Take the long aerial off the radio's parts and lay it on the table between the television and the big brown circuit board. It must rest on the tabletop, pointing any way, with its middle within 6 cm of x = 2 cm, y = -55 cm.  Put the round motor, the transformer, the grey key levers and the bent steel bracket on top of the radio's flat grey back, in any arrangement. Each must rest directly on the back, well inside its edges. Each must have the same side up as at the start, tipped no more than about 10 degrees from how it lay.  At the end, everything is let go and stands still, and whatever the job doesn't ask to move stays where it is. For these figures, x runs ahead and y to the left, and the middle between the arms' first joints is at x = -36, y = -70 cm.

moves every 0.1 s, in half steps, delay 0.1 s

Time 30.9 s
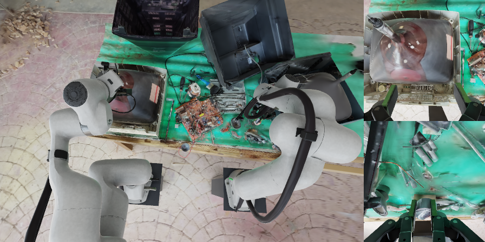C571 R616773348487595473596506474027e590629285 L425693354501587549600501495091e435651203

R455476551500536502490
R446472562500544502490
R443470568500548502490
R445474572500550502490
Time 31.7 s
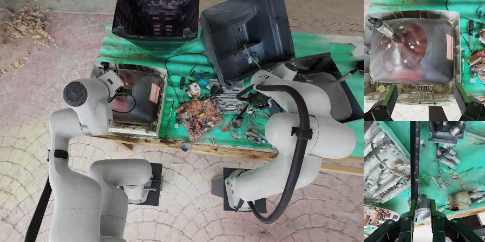C571 R601766367477596482574505433027e587630289 L425693354501587549600501495091e435651203

R439528565496550500490
R435544555498550500490
R439554547500550500490
R457546533502538498490
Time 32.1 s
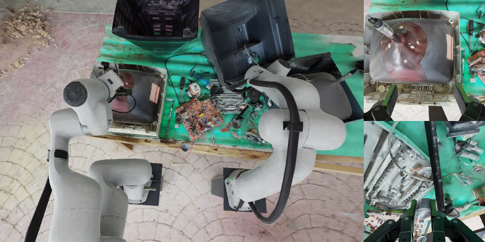C571 R593769373474595485559503419027e584632293 L425693354501587549600501495091e435651203

R466546524502534498490
R474544521502534500490
R476542519502532500490
R483542514502530500490
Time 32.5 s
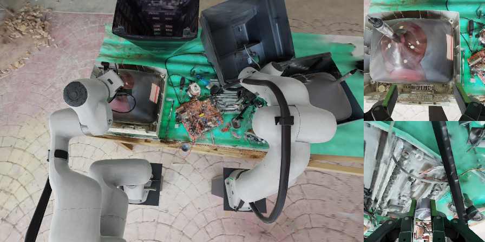C571 R588775376472595488547502412027e581635297 L425693354501587549600501495091e435651203

R487540509504526500490
R493530507504520500490
R497526506504514500490
R498524504504510500490
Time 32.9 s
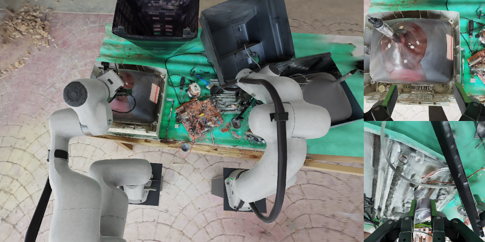C571 R586780377472595490539502408027e579637300 L425693354501587549600501495091e435651203

R501522506504508500490
R501520506504508500490
R501518506504506500490
R501514506504506500490
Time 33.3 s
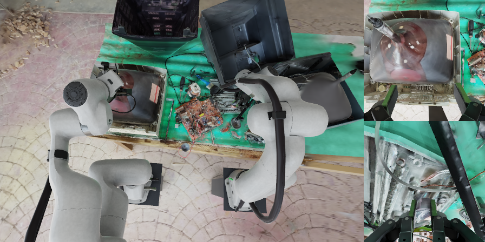C571 R586782377472595490538501408027e579637301 L425693354501587549600501495091e435651203

R501510508504506500490
R503506508504506500490
R503506508506506501490
R502506504506506501514
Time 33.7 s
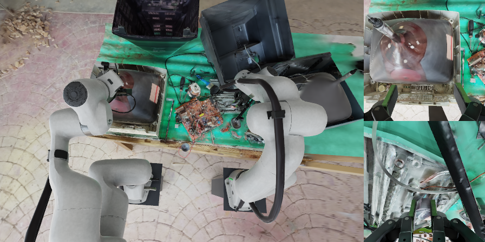C571 R586783377472596490538502407027e578638302 L425693354501587549600501495091e435651203

R502506496504504500514
R503506492502502500514
R503504490502500500508
R503504490
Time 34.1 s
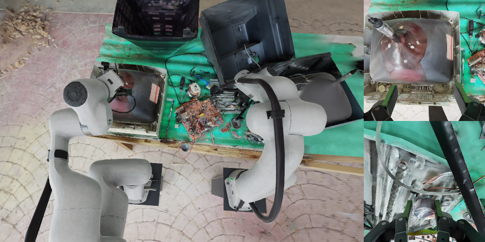C571 R586783378472596492536503407041e578638302 L425693354501587549600501495091e435651203

R503504490
R503504490
R503502490
R501502490
R501498494
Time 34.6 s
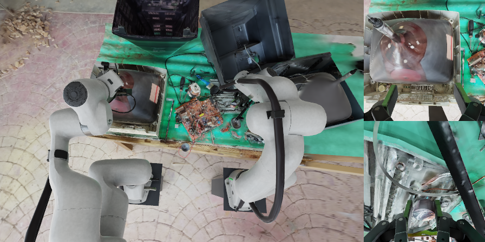C571 R586784377473596492536502407041e578638302 L425693354501587549600501495091e435651203

R500496496
R500494498
R498494500
R498494500
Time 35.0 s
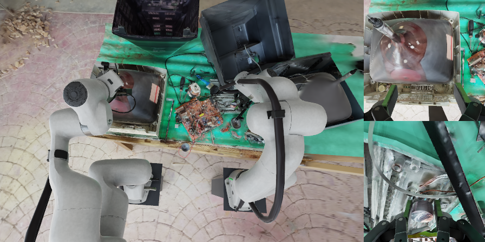C571 R586784377472596492536503407041e578638302 L425693354501587549600501495091e435651203

R498494500
R498496498
hold
hold
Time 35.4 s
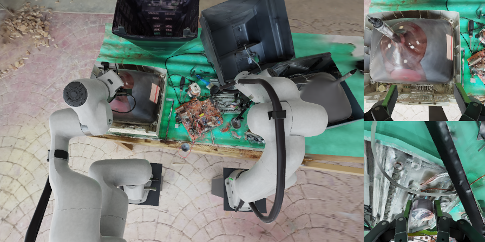C571 R586783377472596493536504407041e579637301 L425693354501587549600501495091e435651203

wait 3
R504480502
R510458503
R526442501504486498500
R542432494506472495500
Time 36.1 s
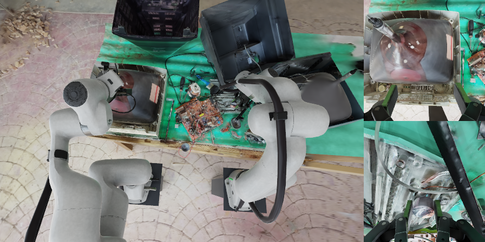C571 R588779378473596494539506408041e580636299 L425693354501587549600501495091e435651203

R556438482507460493500
R566450473507452493500
R569466467507448491500
R569478465507446491500
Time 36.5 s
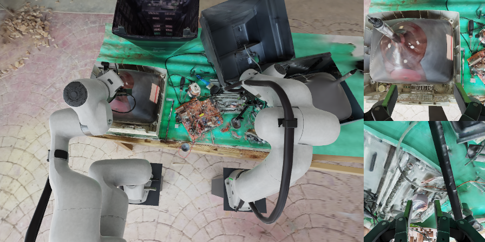C571 R596772377477597495556509418041e583633294 L425693354501587549600501495091e435651203

R564490463509446491505
R560496463511446489505
R558502464513446489505
R554506462513446489500
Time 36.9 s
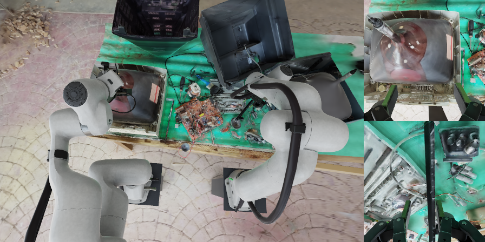C571 R604772373483598496577511437046e586631290 L425693354501587549600501495091e435651203

R550510462513446489500
R548512463513446487500
R545512465515446486500
R543514465515444488500
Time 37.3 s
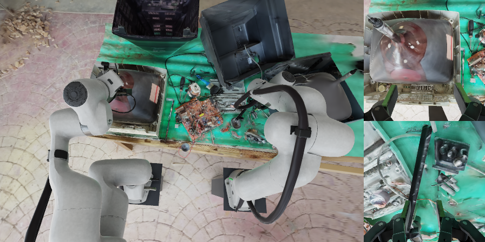C571 R611774368489599499591510460047e588630288 L425693354501587549600501495091e435651203

R541514468515444488506
R541514469515444488506
R539516474513448489505
R534514480513452489500
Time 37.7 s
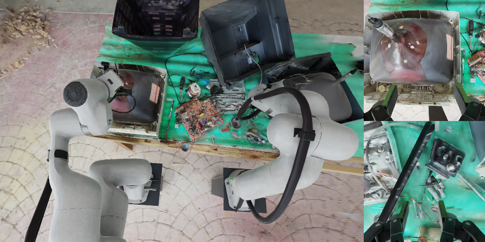C571 R616777363493600504599507487053e589629286 L425693354501587549600501495091e435651203

R527512485509460491500
R519510492509466493500
R516510496510470495500
R514510499510472495500
